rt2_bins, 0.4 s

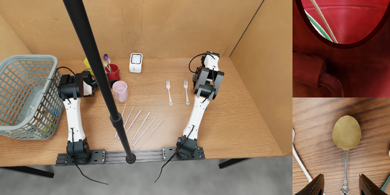R 405 -421 46, -15 6 -99, -25 -97 -2, 38. L 541 156 31, 57 -81 -15, -82 -58 2, 89. Camera -181 -49 852, 55 -3 -84, -4 -100 1

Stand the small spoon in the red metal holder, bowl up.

0 126 127 113 128 131 128 151 128 128 128 128 128 128 28
